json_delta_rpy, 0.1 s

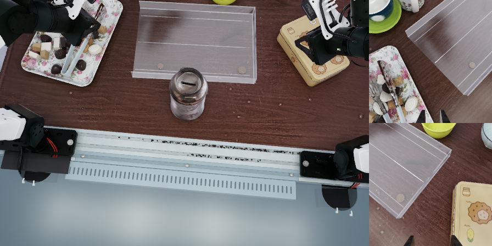R 264 -253 185, 49 40 -77, 64 -77 0, 35. L 259 251 183, 48 -41 -78, -64 -77 0, 15. Camera -166 5 817, 30 1 -95, 9 -100 2

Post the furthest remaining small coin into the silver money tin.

{"done": true}
